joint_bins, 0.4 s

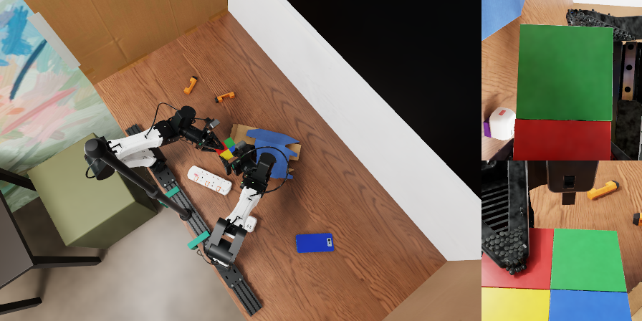R joints 28 94 57 0 -61 -27, 276 66 205, -7 95 -31, 99 4 -11, 94. L joints -1 51 24 0 57 -69, 244 105 208, 46 -85 -26, 17 -21 96, 36. Camera 56 -272 1349, 19 24 -95, 81 -59 1

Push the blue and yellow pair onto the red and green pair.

109 119 133 90 114 103 255 129 127 128 126 128 131 0
